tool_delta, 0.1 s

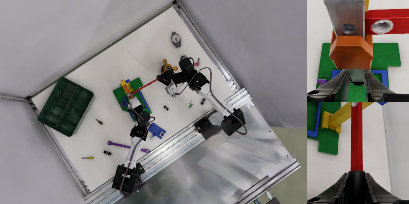R 34 1195 219, -92 37 -16, -38 -65 66, 20. L -121 1271 119, -44 28 86, 89 -2 46, 16. Camera 1425, 0 100 8, 100 0 0

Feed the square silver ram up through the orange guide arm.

R516501501498500497480 L499502499499500501494
